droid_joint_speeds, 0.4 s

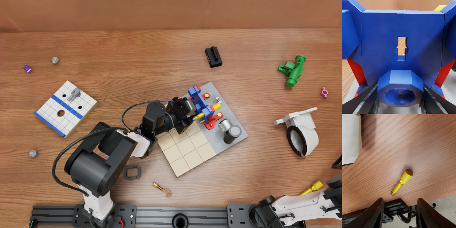R joints -62 105 82 -81 -1 -29, 133 -493 119, -12 21 -97, -55 -83 -11, 41. L joints -30 110 36 57 29 9, 342 -52 99, 47 -84 -26, -88 -48 -1, 44. Camera 25 33 888, 36 0 -93, 0 -100 0

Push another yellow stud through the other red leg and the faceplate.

[-0.08, 0.22, 0.06, -0.02, 0.02, 0.37, 0.55, -0.01, 0.00, 0.00, 0.00, -0.01, 0.00, 1.00]
